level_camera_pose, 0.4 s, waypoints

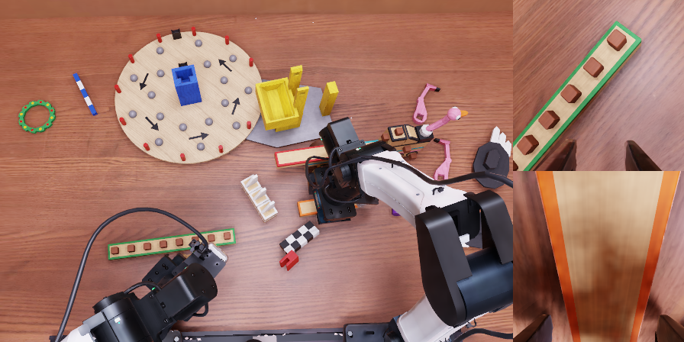R 139 876 227, -25 97 -5, 18 -1 -98, 57. L -105 807 93, 19 83 52, 73 23 -64, 27. Camera 895, 1 95 33, 100 -1 0
R535719307475597495518499402057 L474702273519583552573523436027

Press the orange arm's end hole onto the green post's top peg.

R535719307475597495518499402014 L474701273520583552574522436027
